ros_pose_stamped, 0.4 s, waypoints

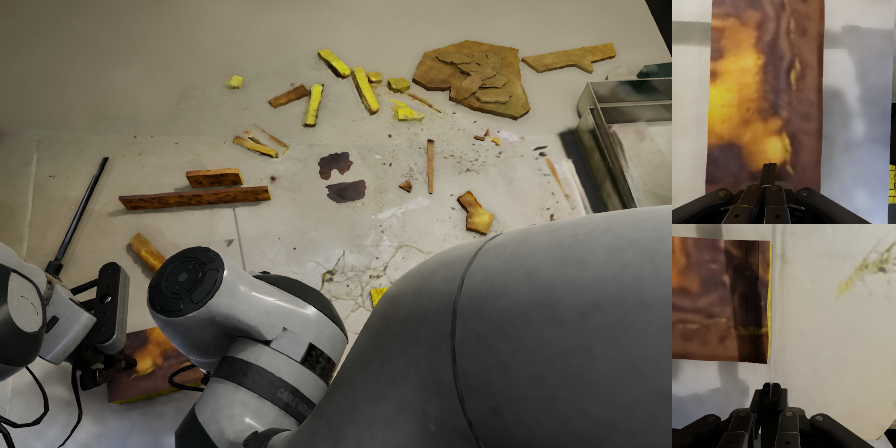R 239 115 73, -13 -3 -99, 9 -100 1, 17. L 309 325 57, -23 -19 -95, -97 -6 24, 0. Camera 147 21 772, 43 -8 -90, -19 -98 0
right_pose: {position: {x: 0.2392, y: 0.1146, z: 0.0732}, orientation: {x: 0.997, y: 0.045, z: -0.065, w: 0.010}}
right_gripper: {position: 0.0172}
left_pose: {position: {x: 0.3092, y: 0.3252, z: 0.0571}, orientation: {x: 0.727, y: -0.670, z: -0.020, w: 0.149}}
left_gripper: {position: 0.0005}

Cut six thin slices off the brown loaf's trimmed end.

right_pose: {position: {x: 0.2445, y: 0.1252, z: 0.0598}, orientation: {x: 0.997, y: 0.040, z: -0.068, w: 0.006}}
right_gripper: {position: 0.0004}
left_pose: {position: {x: 0.3202, y: 0.3188, z: 0.0473}, orientation: {x: 0.727, y: -0.668, z: -0.009, w: 0.158}}
left_gripper: {position: 0.0004}
